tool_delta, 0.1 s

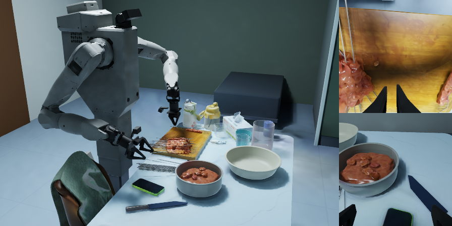R -105 726 1424, 88 34 -34, -36 -2 -93, 89. L 35 789 1967, 5 100 -1, 33 -1 94, 12. Camera 915, 0 34 94, 100 0 0

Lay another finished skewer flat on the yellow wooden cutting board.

R497499500500500500500 L513451501501498498501
